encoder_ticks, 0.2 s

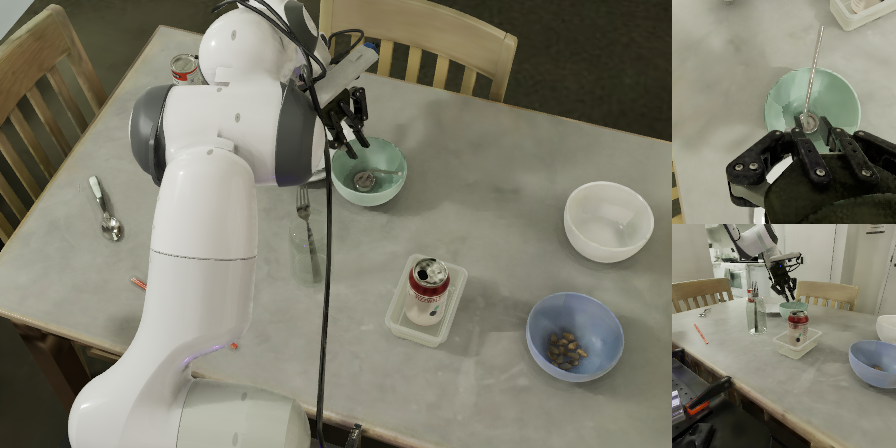R joints 12 48 1 -80 -35 109 -34, 675 25 97, -10 -57 -82, -90 41 -17, 27. Camera -290 -264 1227, 56 19 -80, 32 -95 0
2181,2589,2062,1140,1654,3287,1658,27

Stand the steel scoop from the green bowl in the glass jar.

2171,2602,2051,1102,1645,3349,1673,27
